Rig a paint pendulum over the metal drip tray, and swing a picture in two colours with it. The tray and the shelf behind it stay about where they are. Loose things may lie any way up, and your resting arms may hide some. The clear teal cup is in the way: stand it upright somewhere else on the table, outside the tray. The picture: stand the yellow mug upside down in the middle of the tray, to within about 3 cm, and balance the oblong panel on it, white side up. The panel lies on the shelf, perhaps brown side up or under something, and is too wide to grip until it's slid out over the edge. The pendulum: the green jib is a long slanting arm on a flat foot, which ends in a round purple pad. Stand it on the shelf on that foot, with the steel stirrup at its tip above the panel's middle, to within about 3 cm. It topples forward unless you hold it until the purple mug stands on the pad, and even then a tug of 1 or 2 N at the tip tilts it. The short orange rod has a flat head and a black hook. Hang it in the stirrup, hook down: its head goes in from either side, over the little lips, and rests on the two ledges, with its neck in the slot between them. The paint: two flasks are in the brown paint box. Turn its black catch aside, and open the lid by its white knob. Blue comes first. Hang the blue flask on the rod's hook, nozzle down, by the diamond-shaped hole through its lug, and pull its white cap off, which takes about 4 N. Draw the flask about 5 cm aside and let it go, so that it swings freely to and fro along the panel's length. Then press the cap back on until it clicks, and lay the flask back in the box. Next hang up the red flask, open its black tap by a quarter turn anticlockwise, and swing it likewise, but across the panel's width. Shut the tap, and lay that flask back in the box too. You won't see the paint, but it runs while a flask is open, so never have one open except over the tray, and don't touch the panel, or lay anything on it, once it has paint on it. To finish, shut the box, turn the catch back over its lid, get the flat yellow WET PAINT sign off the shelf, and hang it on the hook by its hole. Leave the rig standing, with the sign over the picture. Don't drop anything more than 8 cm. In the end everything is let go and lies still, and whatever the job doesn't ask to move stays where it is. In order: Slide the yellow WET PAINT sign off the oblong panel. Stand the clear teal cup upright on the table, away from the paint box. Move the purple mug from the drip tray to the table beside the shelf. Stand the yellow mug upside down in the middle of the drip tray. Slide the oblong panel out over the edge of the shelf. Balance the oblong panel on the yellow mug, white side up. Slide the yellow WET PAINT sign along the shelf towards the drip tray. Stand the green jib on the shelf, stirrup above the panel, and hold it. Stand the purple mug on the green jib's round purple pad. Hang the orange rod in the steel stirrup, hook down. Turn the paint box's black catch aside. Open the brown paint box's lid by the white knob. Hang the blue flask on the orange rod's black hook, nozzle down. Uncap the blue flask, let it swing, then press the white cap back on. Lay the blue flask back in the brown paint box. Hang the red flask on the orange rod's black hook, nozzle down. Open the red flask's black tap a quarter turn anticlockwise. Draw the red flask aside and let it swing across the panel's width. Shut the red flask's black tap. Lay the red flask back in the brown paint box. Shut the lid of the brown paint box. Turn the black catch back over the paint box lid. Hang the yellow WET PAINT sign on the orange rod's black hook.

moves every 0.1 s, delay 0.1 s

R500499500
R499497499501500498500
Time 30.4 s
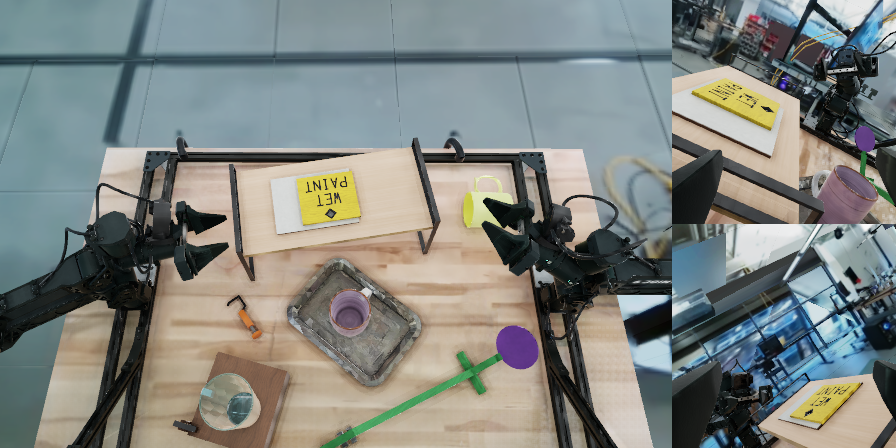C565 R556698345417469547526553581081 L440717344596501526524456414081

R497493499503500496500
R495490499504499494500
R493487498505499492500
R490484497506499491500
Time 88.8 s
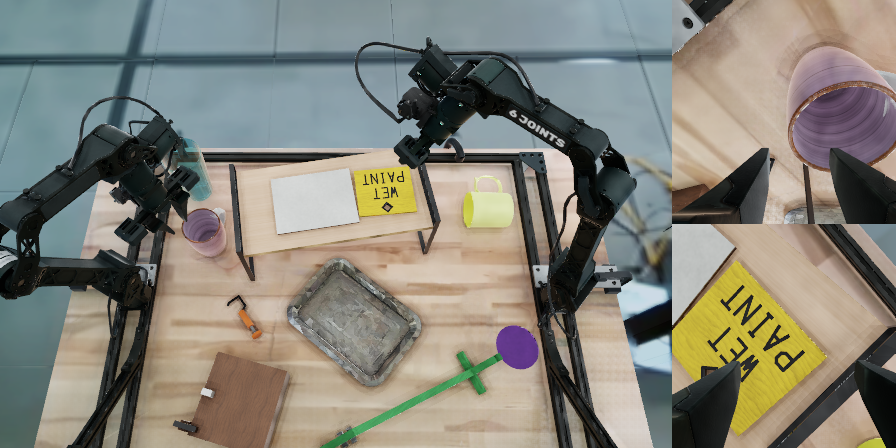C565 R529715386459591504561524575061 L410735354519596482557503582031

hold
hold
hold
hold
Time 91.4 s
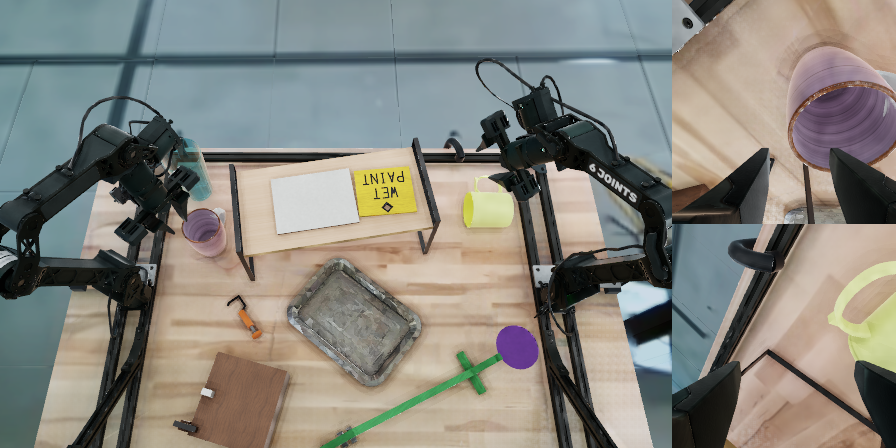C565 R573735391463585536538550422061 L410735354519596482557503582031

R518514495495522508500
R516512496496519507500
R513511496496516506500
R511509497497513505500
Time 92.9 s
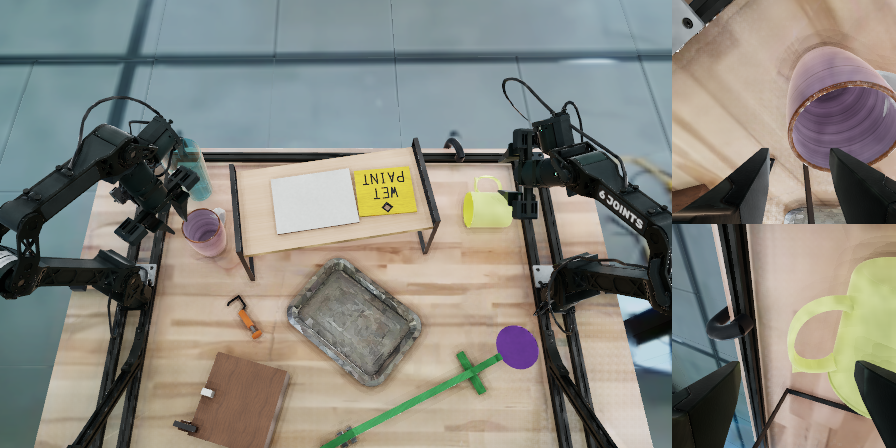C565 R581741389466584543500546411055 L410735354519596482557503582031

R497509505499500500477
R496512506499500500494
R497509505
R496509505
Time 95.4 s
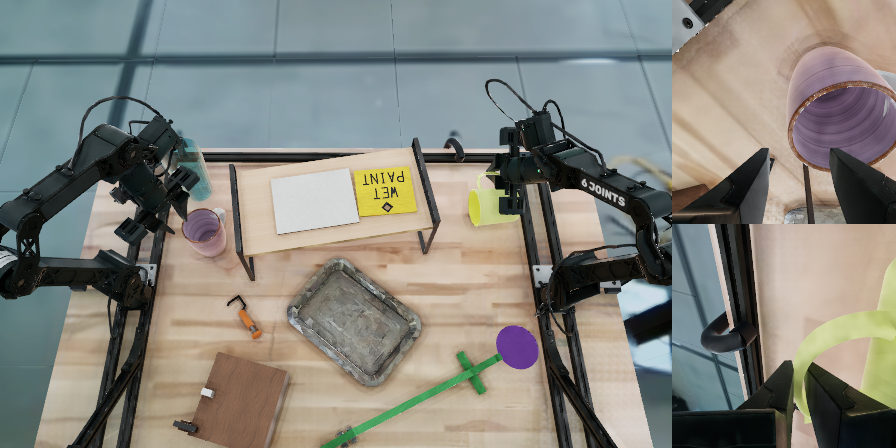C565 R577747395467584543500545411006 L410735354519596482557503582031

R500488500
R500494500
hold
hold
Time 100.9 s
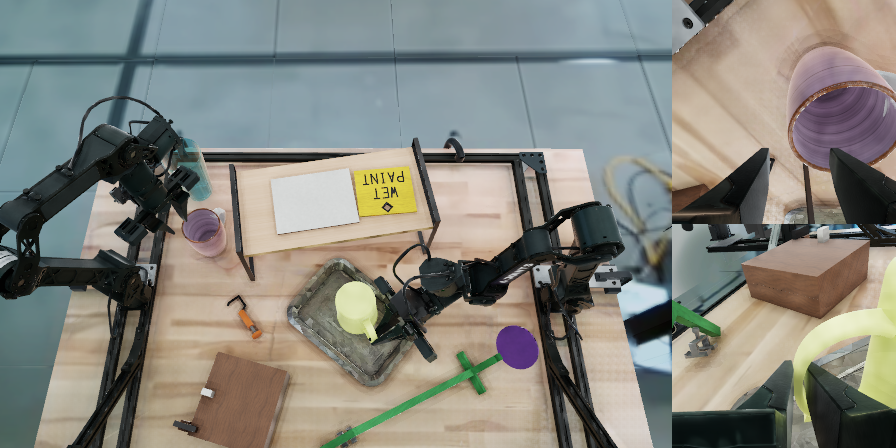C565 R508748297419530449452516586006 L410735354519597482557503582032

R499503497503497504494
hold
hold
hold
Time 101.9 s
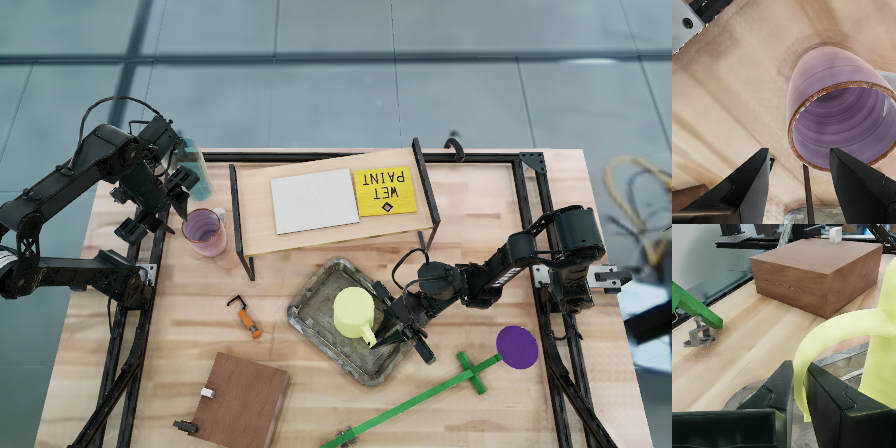C565 R508751296419528448448511585006 L410735354519597482557503582032

R499510499
R500510500500502500494
R500512501500502500494
R500510500
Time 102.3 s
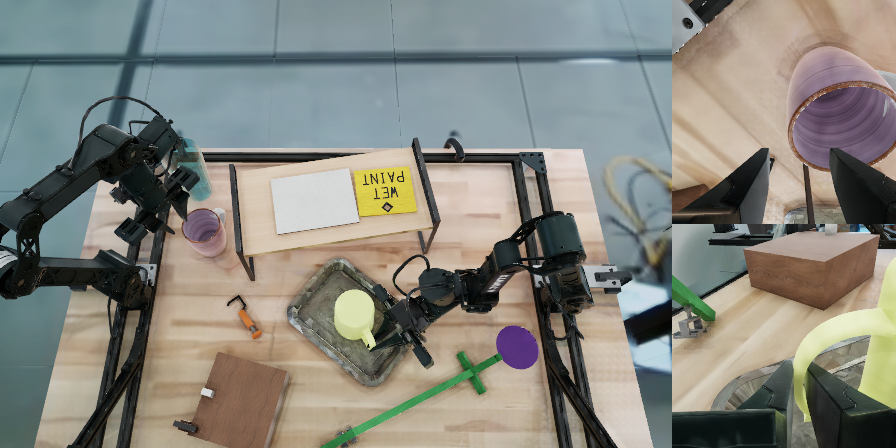C565 R508756295418527450451510587006 L410735354519597482557503582032

R500507500
R500508500
R500506500
hold
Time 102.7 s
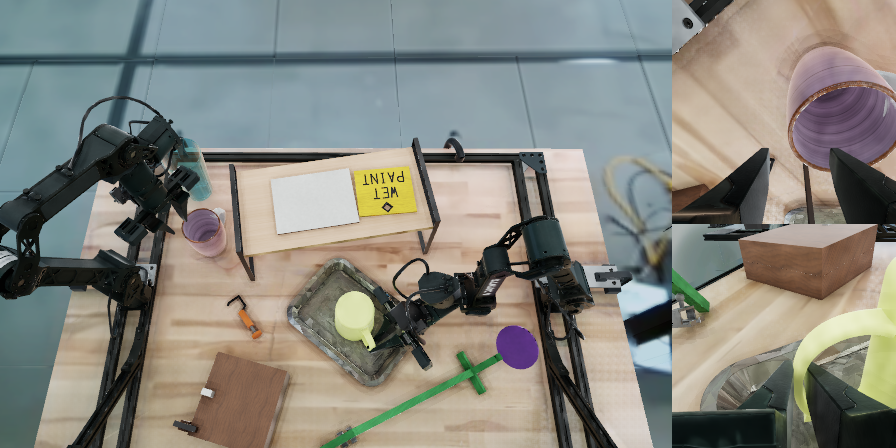C565 R508758296417527451451510587006 L410735354519597482557503582032

R500500500500501500520
R500501500500501500520
R500501500500500500516
hold
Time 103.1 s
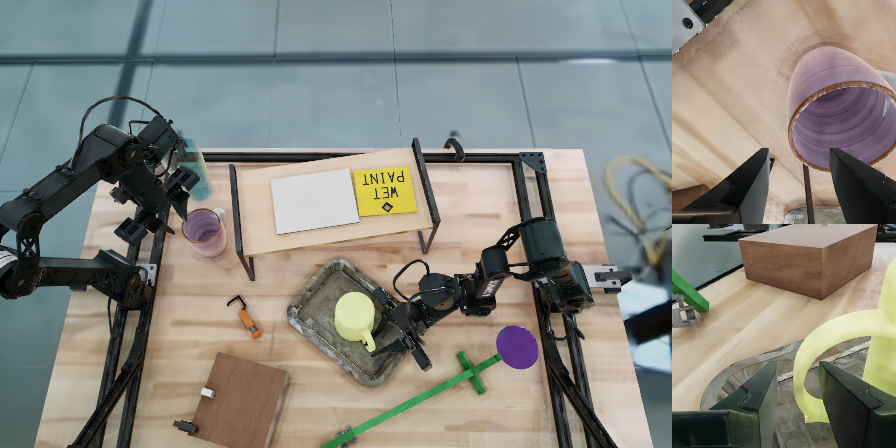C565 R508759295417527451452510587023 L410735354519597482557503582032

hold
hold
hold
R503499502
R506498504
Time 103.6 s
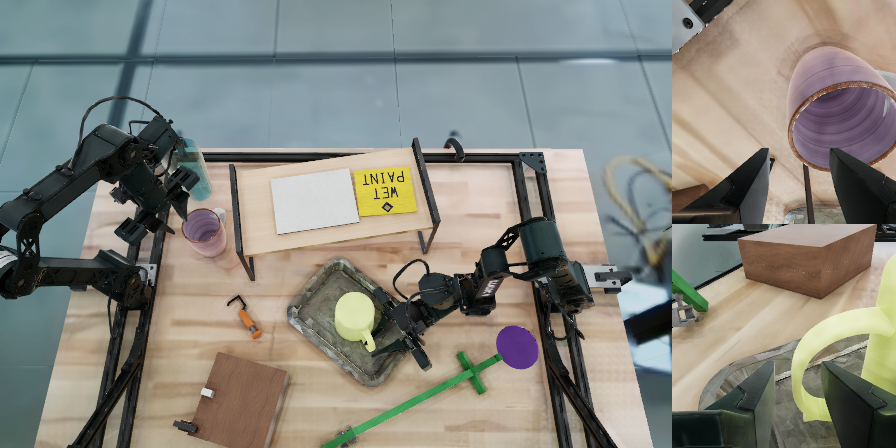C565 R508759296417527451452510587024 L410735354519597482557503582032

R508498505
R509497504
R508497504
R507498504
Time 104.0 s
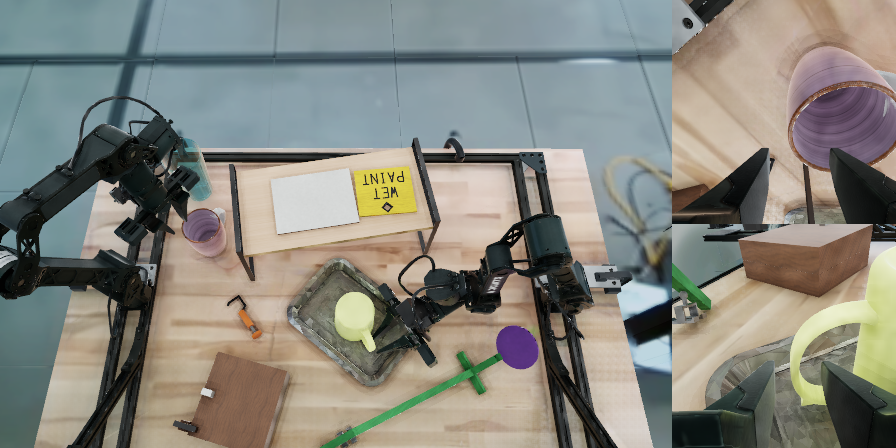C565 R511758297417527451452510587024 L410735354519597482557503582032

R505499503
R505499502
R505498502
R506498503
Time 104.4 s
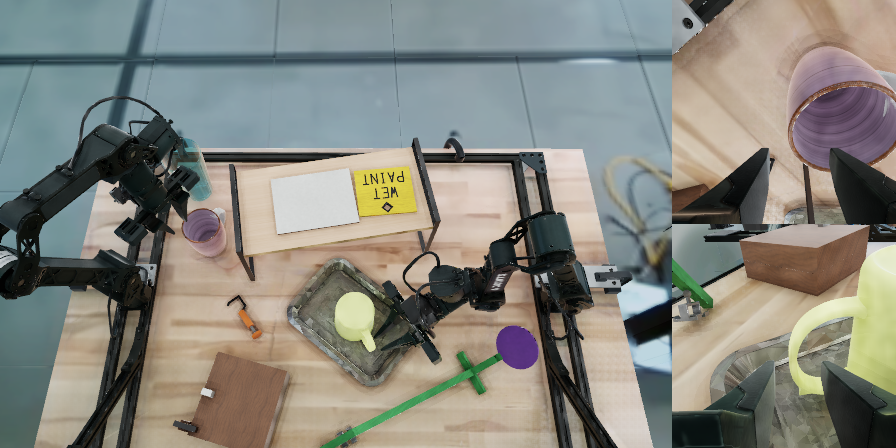C565 R513757299417527451452511587024 L410735354519597482557503582032

R505498503
R505498502
R504499502
R504499502
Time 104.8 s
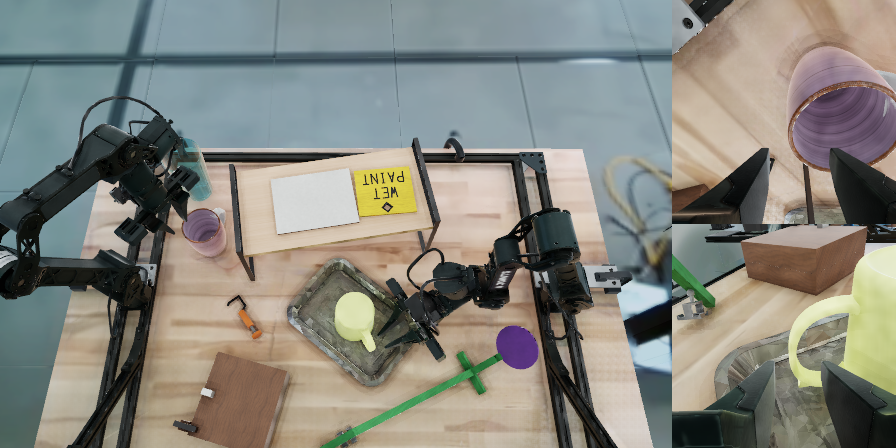C565 R515756300417527451452511587024 L410735354519597482557503582032

R503499502
R504499502
R504498502
R504498502
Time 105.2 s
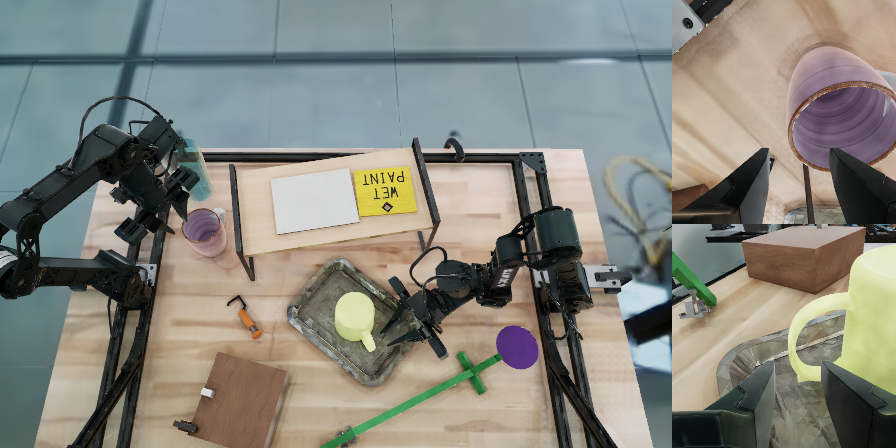C565 R516756301417527451452511587024 L410735354519597482557503582032

R503498501
R504499502
R504499502
R504500502
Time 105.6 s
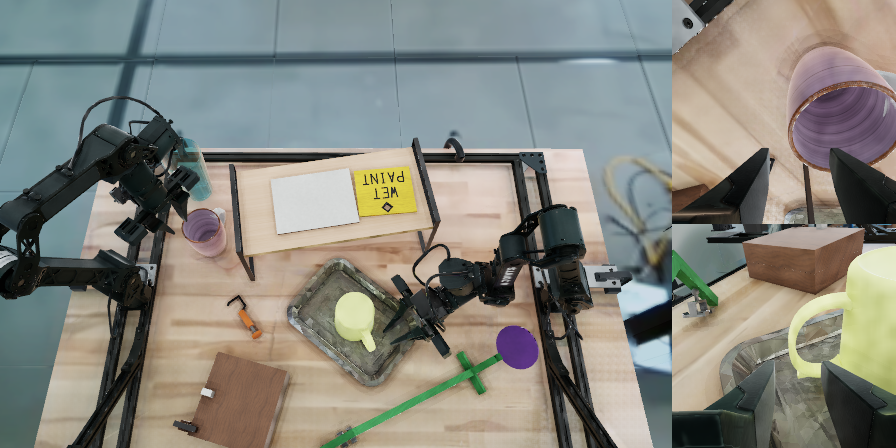C565 R517755301417527451452511587024 L410735354519597482557503582032

R502499501
hold
hold
hold
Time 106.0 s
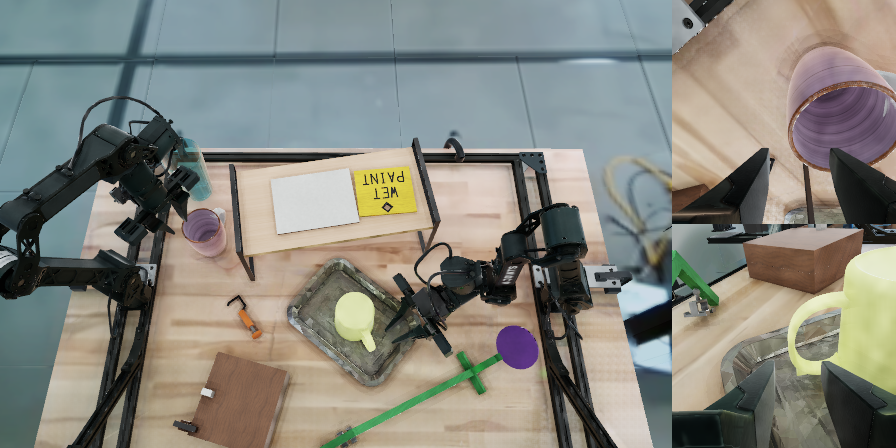C565 R518755302417527451452511587024 L410735354519597482557503582032

hold
L501496503502502502500
L504487510506508507500
L508475519511513511500
L511469522514516512500
L513469520514515511500
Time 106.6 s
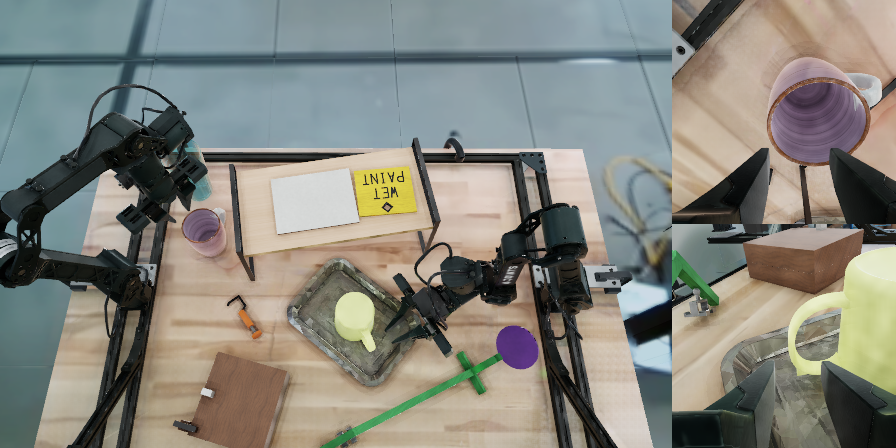C565 R518755302417527451452510587024 L413727361506600493569501572032

L510478514510510508500
L505490506505504503500
L501498502
hold
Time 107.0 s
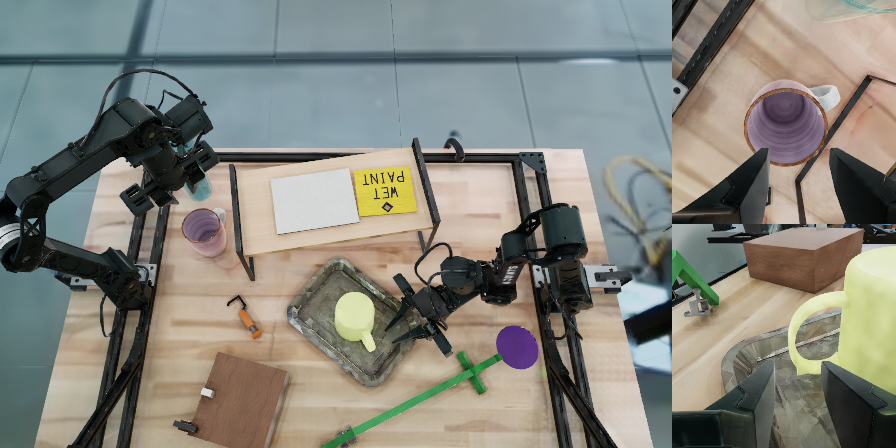C565 R518755302417527451452511587024 L416722364498600502576500565032

hold
hold
hold
L502500502501501501500
L510497510503504503500
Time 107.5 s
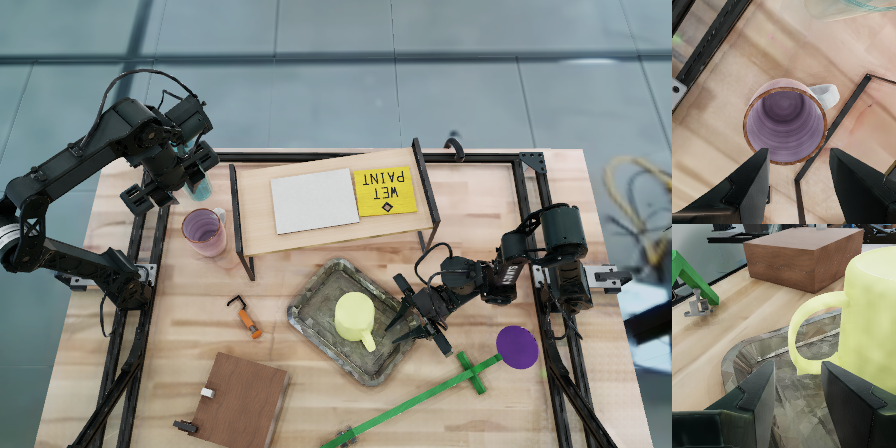C565 R518755302417527451452510587024 L416722364498600502576500565032

L522494521507508506500
L536492529512511508500
L548492532515514509500
L559494531517516510500
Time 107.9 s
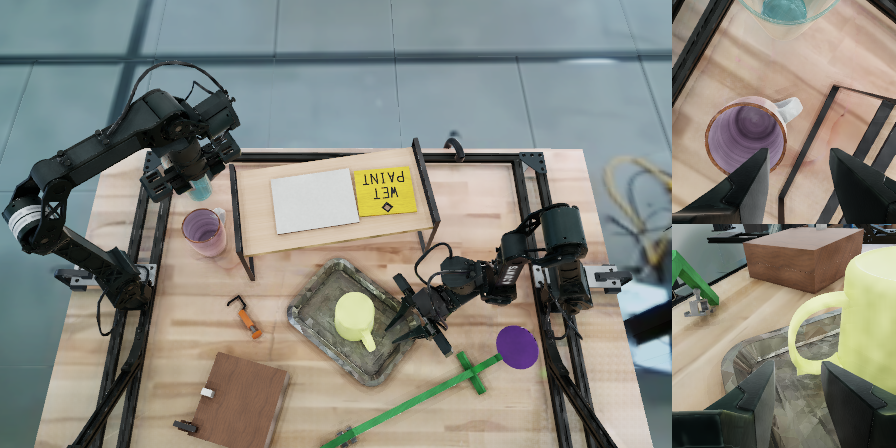C565 R518755302417527451452510587024 L429719375490598517585500553032

L568497527518517510500
L574499520519517508500
L575502512519515506500
L570504503518514505500
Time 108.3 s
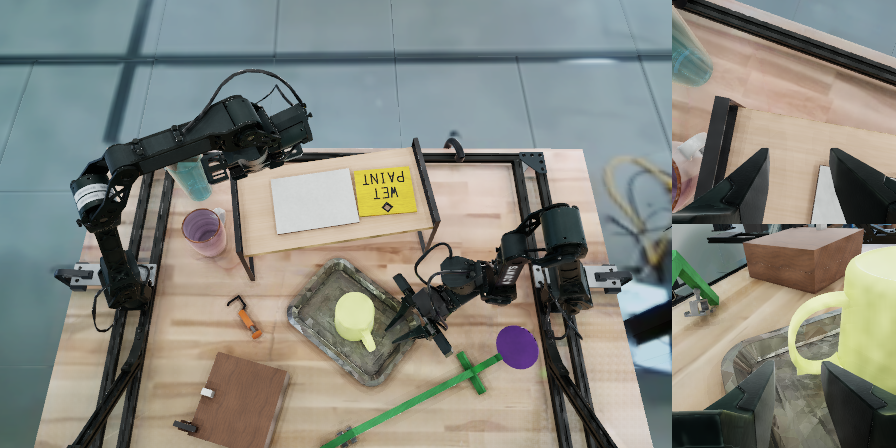C565 R518755302417527451452510587024 L458720383486589544595500530032

L560506497516512504500
L546505494512509503500
L528503495507505502500
L511502498503502501500
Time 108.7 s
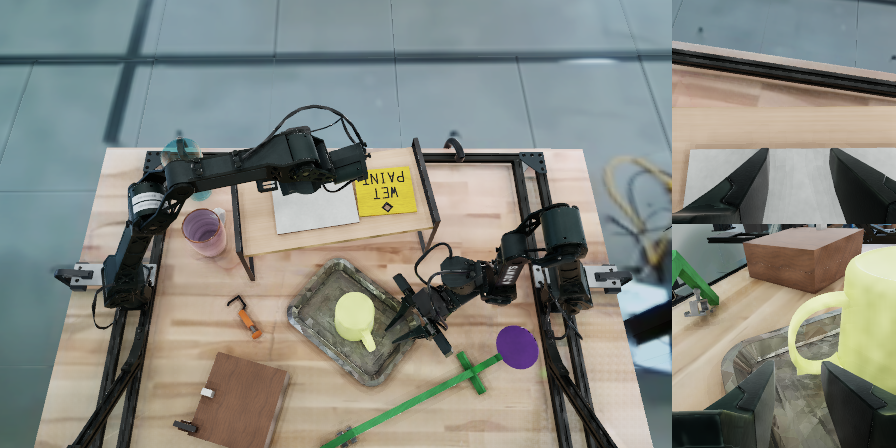C565 R518755302417527451452510587024 L477723381490579560599500517032

L502501500
hold
hold
hold
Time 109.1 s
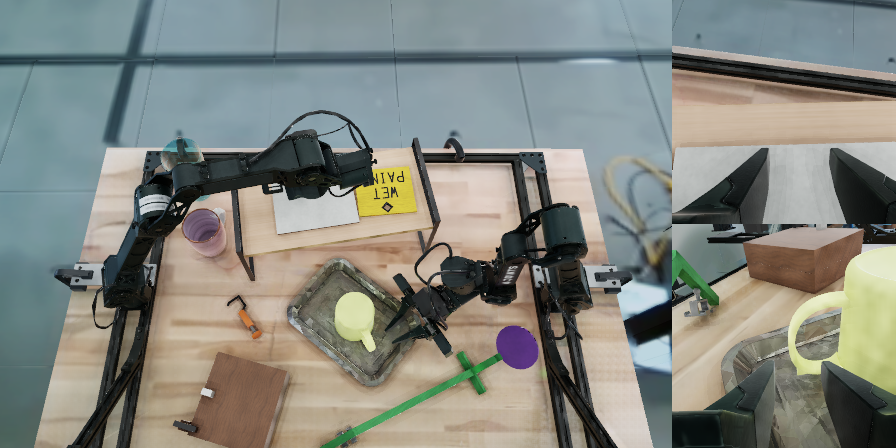C565 R518755302417527451452510587024 L478723381490579561599500516032

L500502504500500500518
L499504507500500500518
L499508510500500500511
L500509511
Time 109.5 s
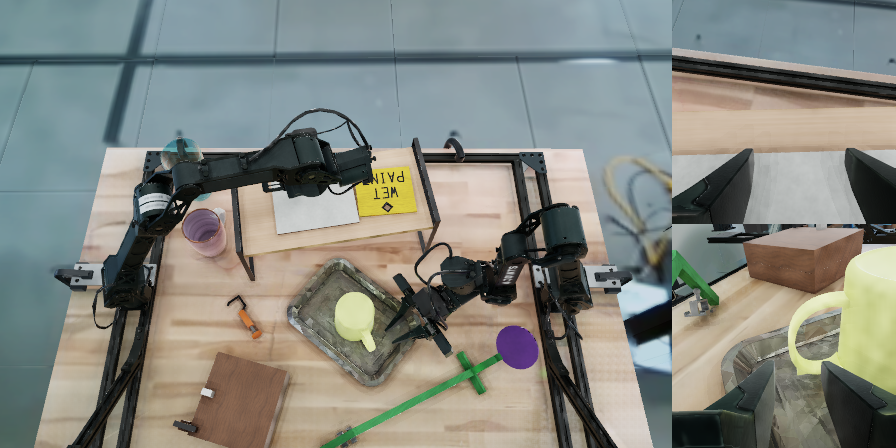C565 R518755302417527451452510587024 L477724384489579561599500517049

L500510511
L500506508
L500508507
L500510507
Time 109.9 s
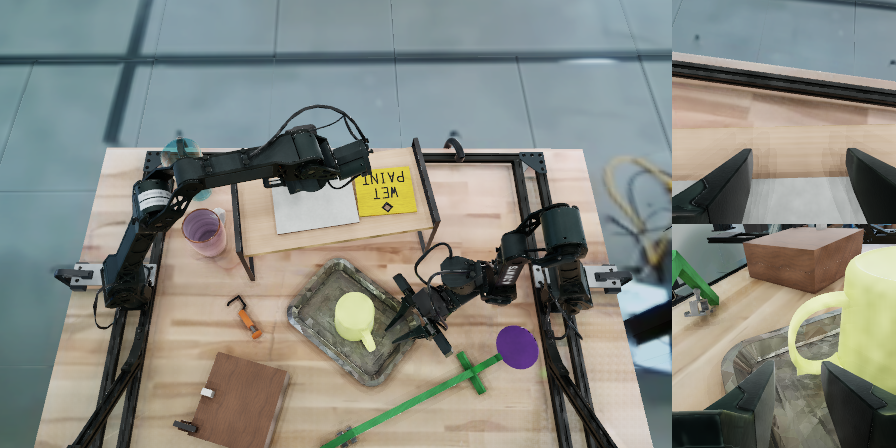C565 R518755302417527451452510587024 L477727387490579561599500517049

L499510506
L500509503
L501510501
L501507498
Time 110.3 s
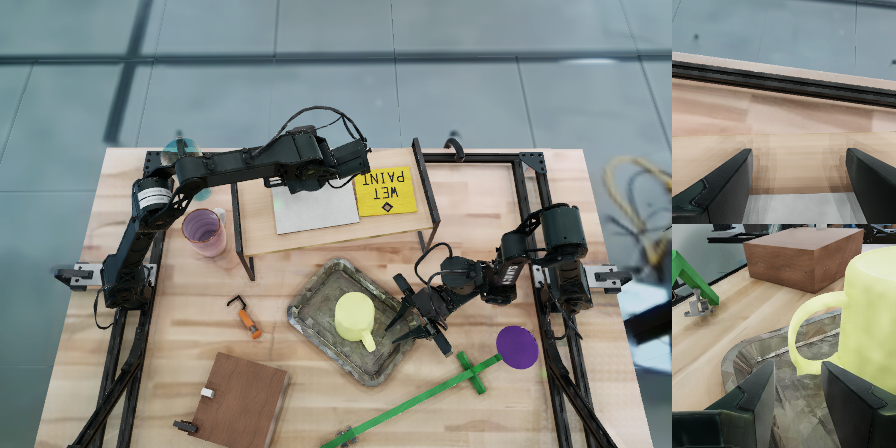C565 R518755302417527451452510587024 L477731389490579561599500517049

L501503495
L502501490
L502500487
L501500491
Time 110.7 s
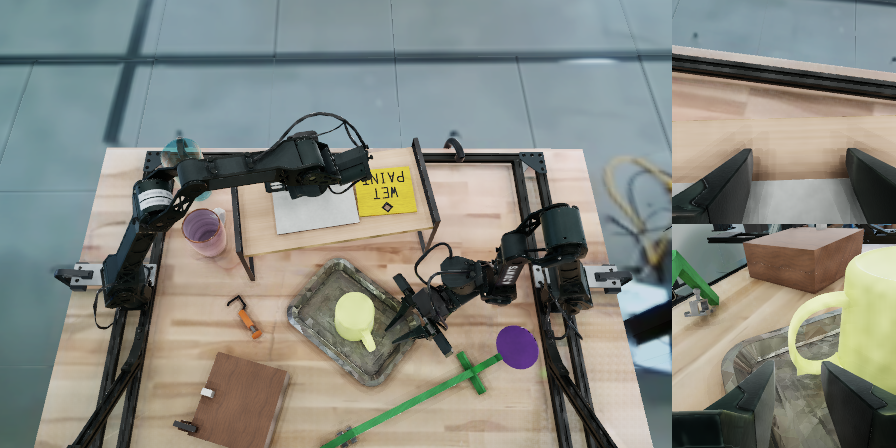C565 R518755302417527451452510587024 L477732386490579561599500517049

L501501490
L501502487
L501501488
L502502488
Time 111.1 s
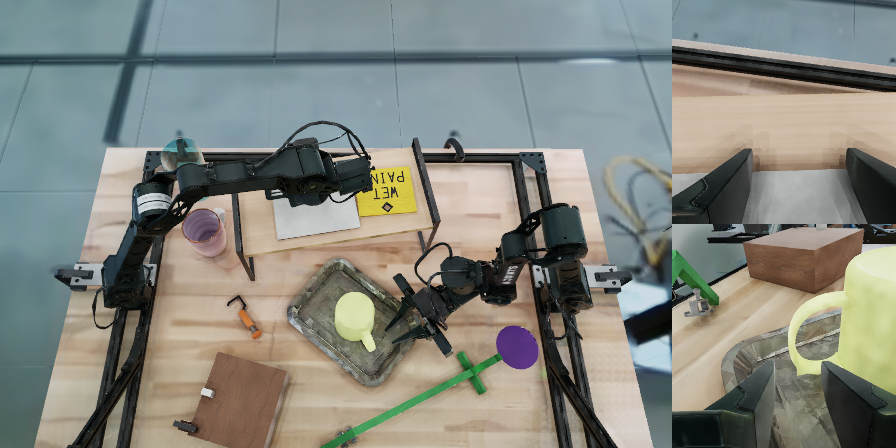C565 R518755302417527451452510587024 L478731383490578562599500517049

L502502486
L502502488
L502502488
L502502486
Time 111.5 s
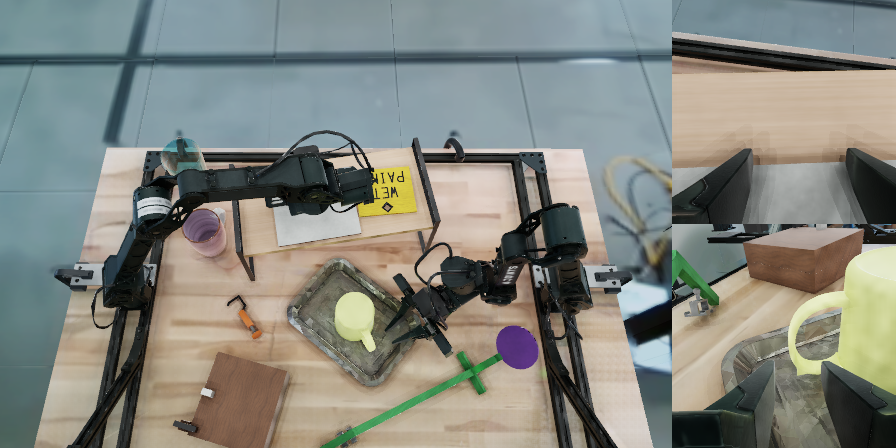C565 R518755302417527451452510587024 L478731378490577562599500517049

L502503487
L502503488
L502503487
L502503487
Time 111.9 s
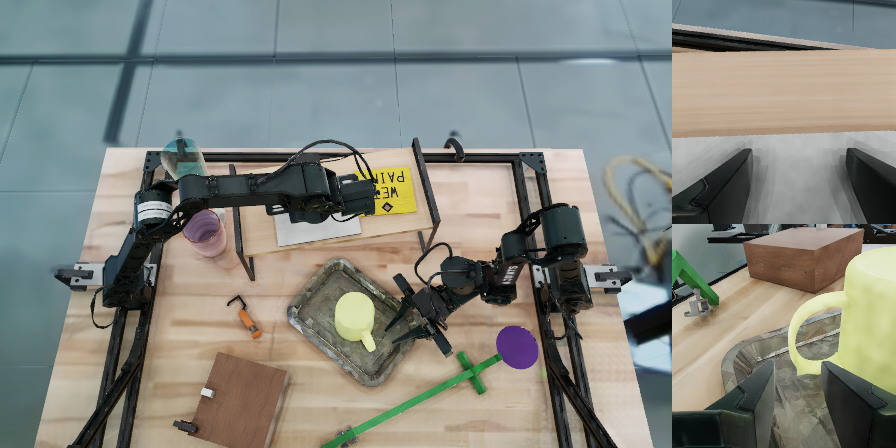C565 R518755302417527451452510587024 L479731373490577563599500516049

L502502489
L502502489
L502502489
L501502491498500500500
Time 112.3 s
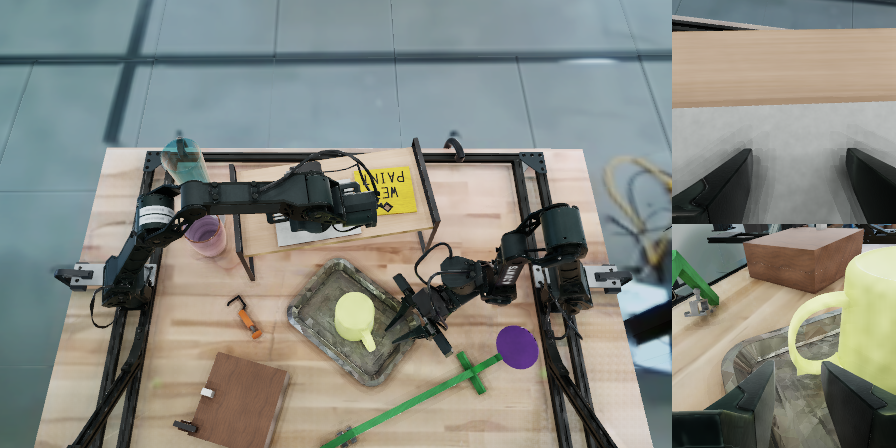C565 R518755302417527451452510587024 L479731369490577563599500516049

L500498496
L500494499
L500490501
L500486502
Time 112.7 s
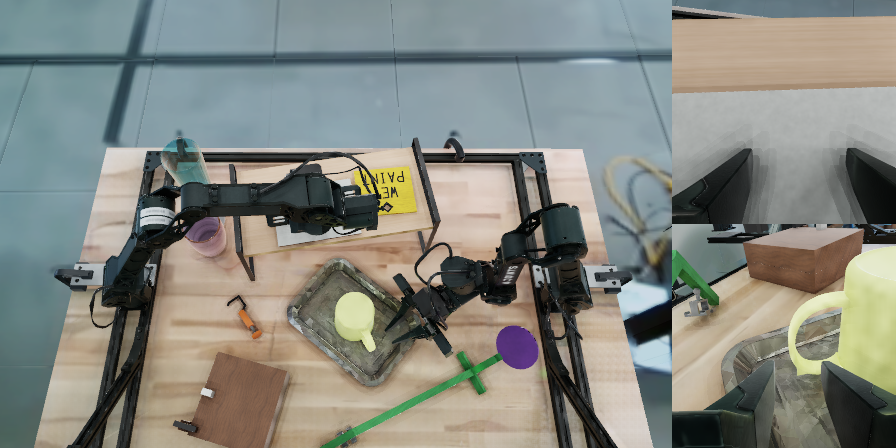C565 R518755302417527451452510587024 L480729368490579561599499517049

L499485502
L499488502
L500493501
L500498501
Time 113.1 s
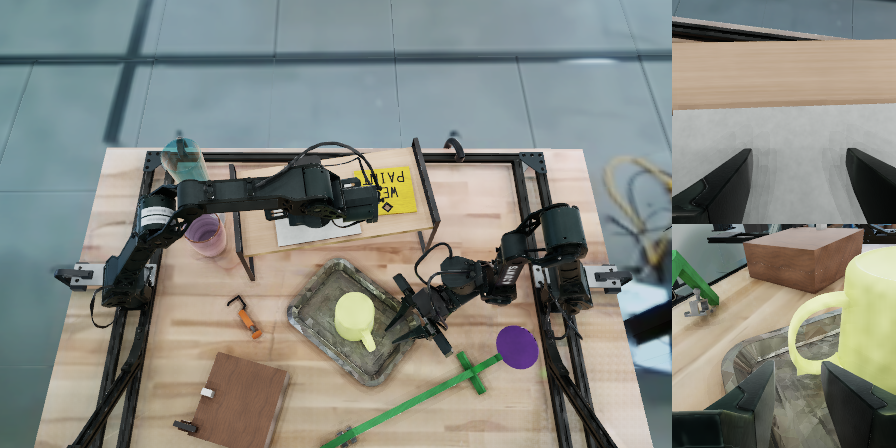C565 R518755302417527451452510587024 L479725368490579560599500517049

hold
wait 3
L499501506
L499502512501499501500
L499502511
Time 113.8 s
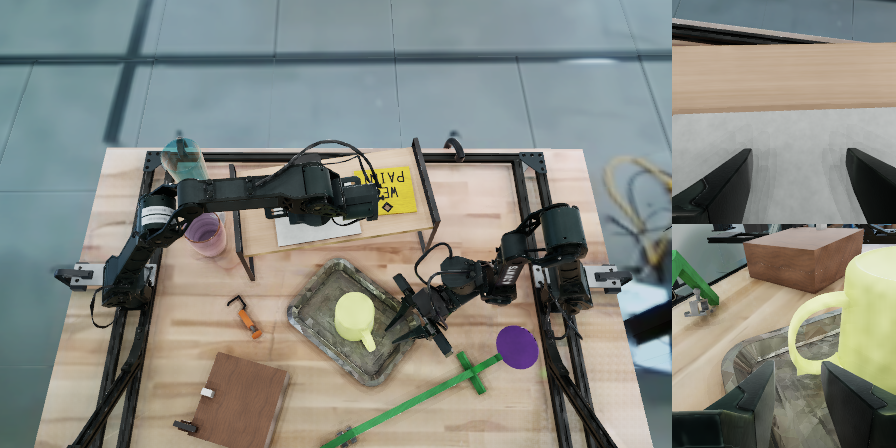C565 R518755302417527451452510587024 L479725370490579560599500517049

L498502511
L499504512
L498503515
L498503514
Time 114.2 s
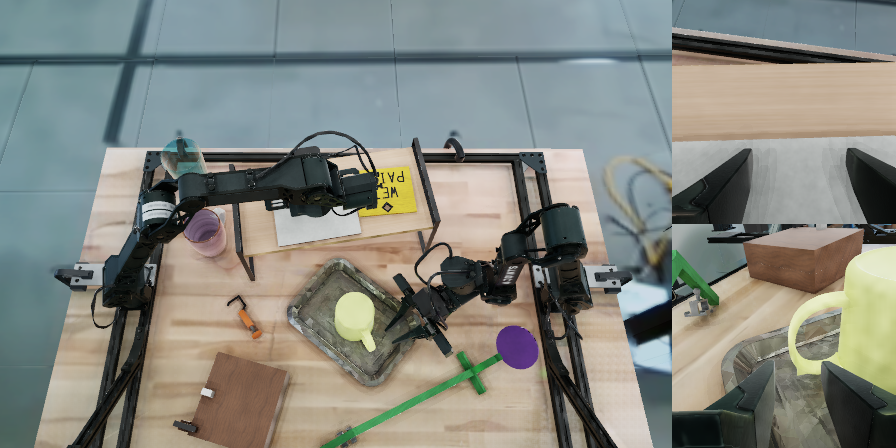C565 R518755302417527451452510587024 L478726376488578561598501518049

L498504514500499499500
L499503509
L499505507
L499508508
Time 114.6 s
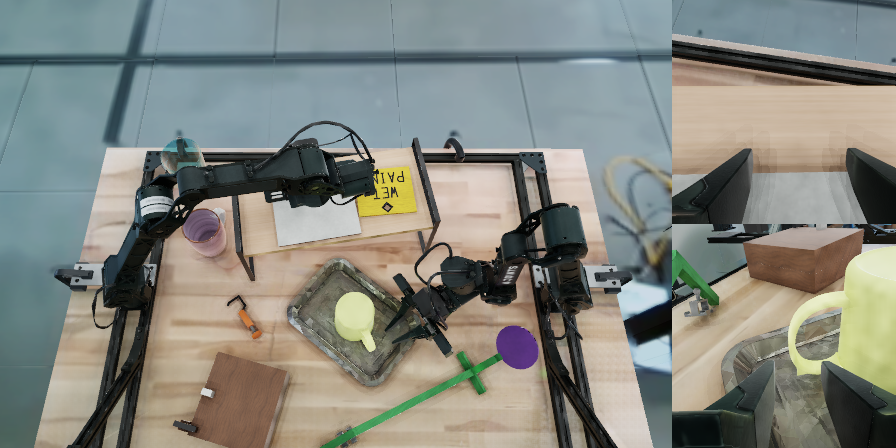C565 R518755302417527451452510587024 L478728380489579561598500518049

L499510509
L500510506
L501511501
L501507497
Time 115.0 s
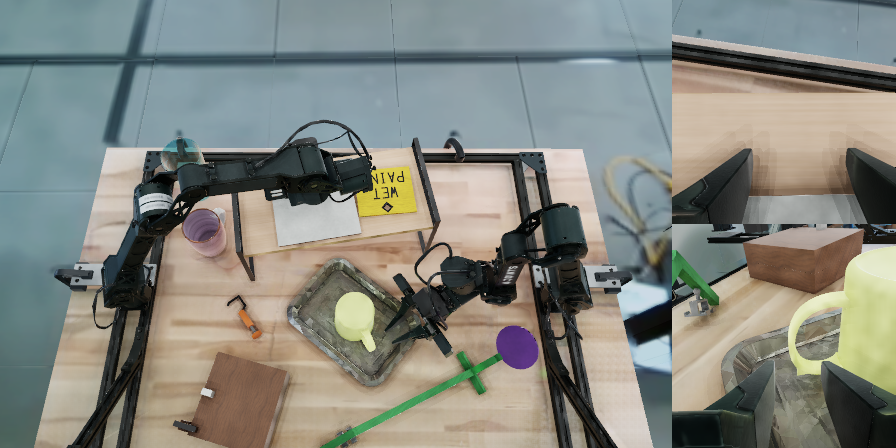C565 R518755302417527451452510587024 L477732382489579561598500518049

L500503495
L501502490
L502502486
L502501489
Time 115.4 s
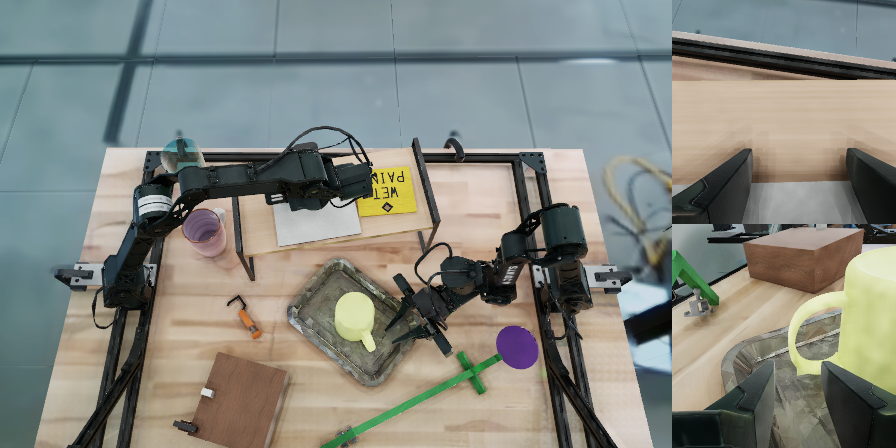C565 R518755302417527451452510587024 L478732380489578562598500518049

L502501489
L502501487
L502502488
L502502487
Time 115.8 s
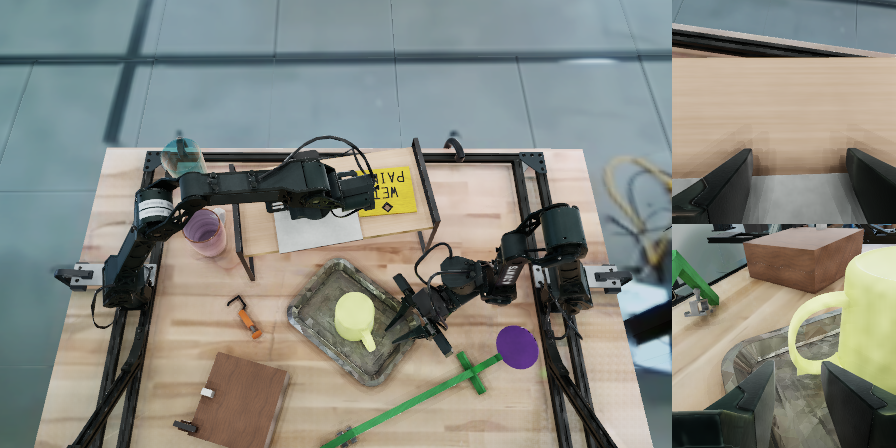C565 R518755302417527451452510587024 L478732376489578562598500518049

L502501487
L502502487
L502503488
L502502489
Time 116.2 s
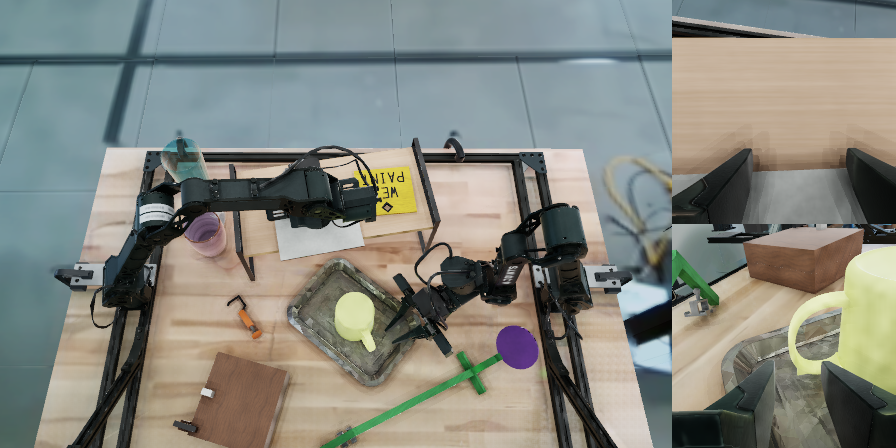C565 R518755302417527451452510587024 L479731371489577563598499518049

L502502489
L501503491
L501499494
L500494498
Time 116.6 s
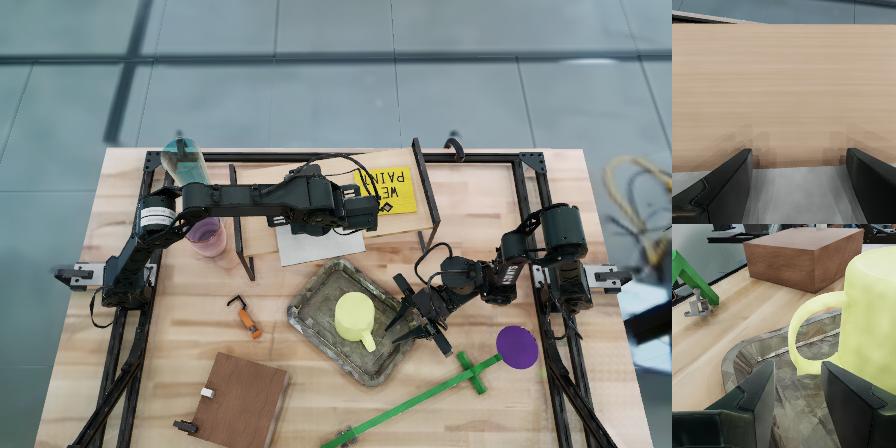C565 R518755302417527451452510587024 L479731369489577563598499518049

L500490500
L500487501
L499485502
L499487502
